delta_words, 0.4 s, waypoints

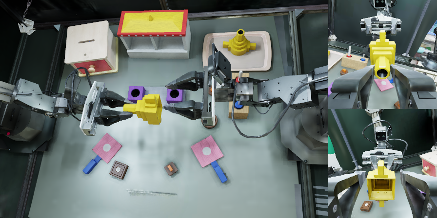R -99 597 255, -100 0 6, 6 27 96, 52. L -211 646 248, 100 1 -8, -8 -26 -96, 24. Camera 854, -17 92 35, 98 18 0

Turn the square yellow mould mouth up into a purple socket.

R left 42 up 2 tipaway 0 close 1 L right 1 up 2 tipaway 0 close 12
